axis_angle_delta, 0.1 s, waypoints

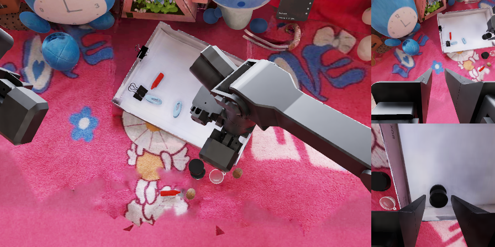R 271 -112 33, 1 1 -100, 90 -44 0, 42. L 270 221 243, 37 -22 -90, -53 -85 -1, 21. Camera 111 -28 698, 24 2 -97, 6 -100 0

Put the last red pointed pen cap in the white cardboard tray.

right position: -1.6 1.4 3.3; rotation: -0.03 0.02 1.00 8.0; gripper: 3.7
left position: 0.0 -0.1 0.0; rotation: -0.13 0.36 0.92 0.8; gripper: 2.2
